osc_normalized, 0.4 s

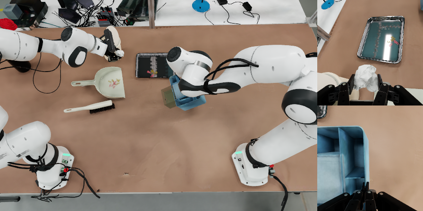R 353 -250 184, 10 -45 -89, 16 -87 46, 3. L 591 200 170, 32 -49 -81, -95 -21 -25, 51. Camera -192 -29 1141, 41 -1 -91, -2 -100 0

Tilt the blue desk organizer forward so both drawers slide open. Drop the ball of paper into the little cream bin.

[0.005, -0.025, -0.037, 0.051, 0.013, 0.004, 0.99, 0.090, 0.340, 0.083, 0.003, -0.025, -0.059, 0.75]
